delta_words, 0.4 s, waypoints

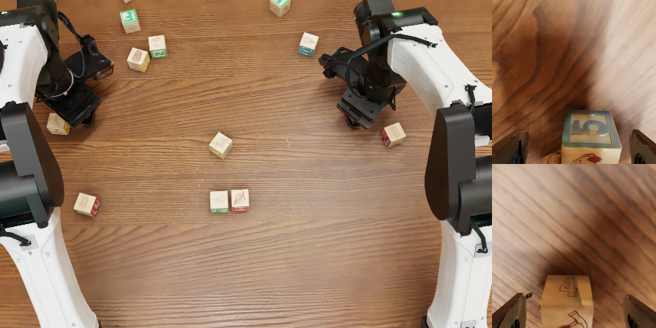R 211 862 406, 0 100 0, 65 0 76, 64. L -310 868 409, 0 100 -2, 78 -1 -63, 61. Camera 890, 0 94 33, 100 0 0

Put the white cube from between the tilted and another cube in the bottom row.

R down 6 near 7 tipnear 2 cw 1 close 1 L right 2 down 1 near 1 tipaway 0 open 1
